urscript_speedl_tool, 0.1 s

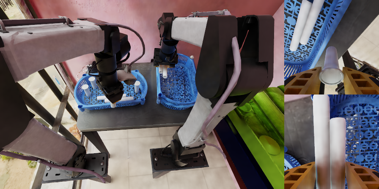R 123 407 492, 7 92 38, 99 -3 -10, 40. L -97 404 291, -3 100 -6, 62 -3 -78, 29. Camera 494, 4 80 60, 100 -5 0

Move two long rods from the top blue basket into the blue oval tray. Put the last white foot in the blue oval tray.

speedl(in_tool([0.012, -0.245, 0.007, 0.63, 0.03, -1.77]), a=5) # right
rq_move(176) # right
speedl(in_tool([-0.028, -0.152, -0.021, 0.00, 0.00, -1.85]), a=5) # left
rq_move(205) # left
